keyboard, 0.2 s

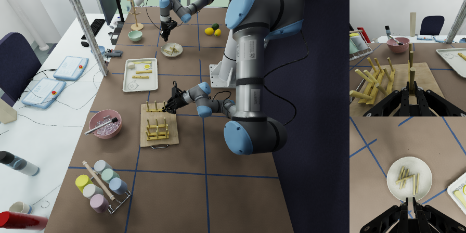R -84 908 1454, 0 100 0, -57 0 -82, 17. L -76 926 697, -79 61 -1, -1 0 100, 18. Camera 1015, -1 82 57, 100 1 0

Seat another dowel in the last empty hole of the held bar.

R> x1 L> f15 s7 q1 x18
